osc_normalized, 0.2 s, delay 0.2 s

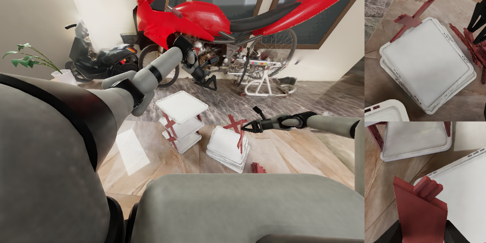R 487 -309 262, 29 74 -61, 62 -63 -47, 29. L 600 -90 468, 4 -70 -71, -90 -34 28, 89. Base. Camera 63 59 751, 70 0 -71, 0 -100 0

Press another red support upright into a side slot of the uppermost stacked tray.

[0.041, 0.096, -0.008, 0.002, -0.205, 0.025, 1.00, 0.000, 0.000, 0.000, 0.000, 0.000, 0.000, -0.98, 0.000, 0.000, 0.000]
